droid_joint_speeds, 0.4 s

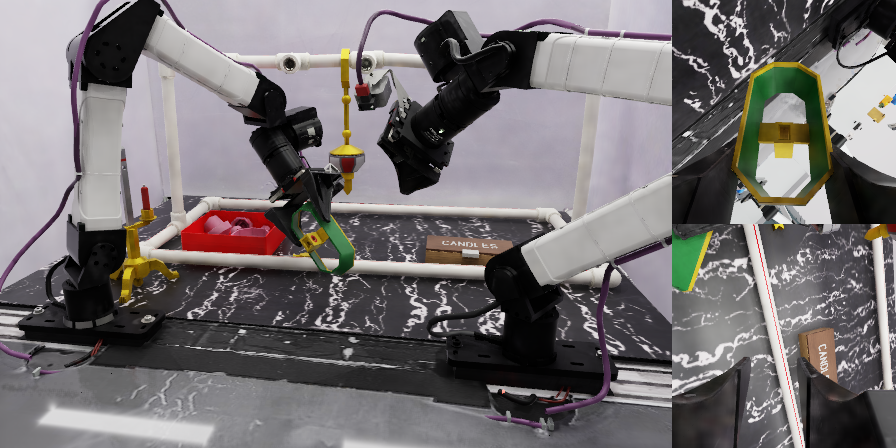R joints 52 39 45 -43 1 -39, 162 -139 215, 52 60 -61, 83 -18 53, 40. L joints -41 100 70 -50 43 -31, 148 4 131, -35 -61 -71, -11 -73 68, 64. Camera -589 -155 383, 94 15 -31, 16 -99 0

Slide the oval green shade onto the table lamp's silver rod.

[0.79, 0.24, -0.04, 0.50, 0.24, -0.76, 0.57, 0.00, 0.00, 0.00, 0.00, 0.00, 0.00, 0.48]
